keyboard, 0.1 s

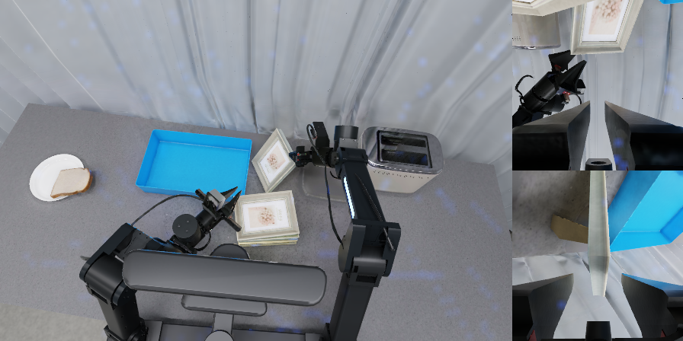R 143 812 456, -58 67 46, -81 -48 -33, 51. L -44 794 321, 67 3 74, -74 0 67, 14. Camera 1000, 1 90 44, 100 -2 0

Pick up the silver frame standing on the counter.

R> a3 f4 w4 L> x1
